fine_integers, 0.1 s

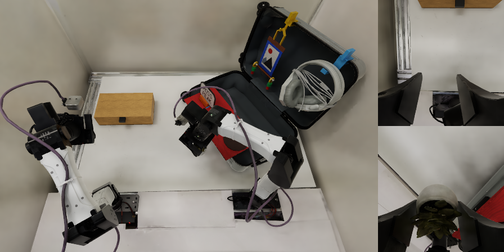R 187 -56 161, 11 26 -96, 80 -59 -7, 60. L 191 369 278, 67 3 -74, 4 -100 -1, 54. Camera -180 5 950, 52 -2 -86, -2 -100 2
18675,-5583,16051,-26260,-13110,-3238,5962,19143,36942,27790,-29101,-455,-11206,5421

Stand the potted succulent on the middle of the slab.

20061,-10686,20762,-27238,-10249,-3891,1936,19141,36941,27819,-29090,-449,-11219,5504
